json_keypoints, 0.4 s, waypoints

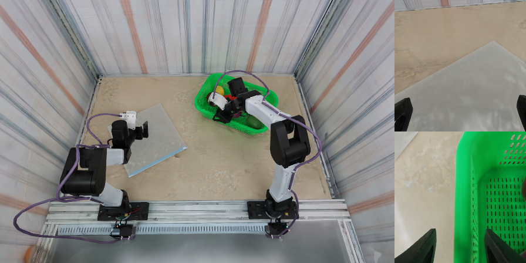R 405 -89 103, 23 52 -83, 90 -44 -2, 43. L 385 286 77, 89 -7 -46, -9 -100 -1, 96. Camera -165 3 956, 49 0 -87, -1 -100 0
{"right": {"points": [377.2, -151.0, 201.9, 376.7, -75.4, 103.5, 433.4, -102.9, 102.2]}, "left": {"points": [278.6, 294.5, 131.8, 380.0, 228.1, 76.6, 390.1, 343.4, 77.7]}}

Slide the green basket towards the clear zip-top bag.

{"right": {"points": [378.0, -151.5, 194.0, 392.0, -81.5, 95.9, 424.4, -97.3, 95.9]}, "left": {"points": [278.6, 294.5, 131.8, 380.1, 228.1, 76.6, 390.1, 343.4, 77.8]}}
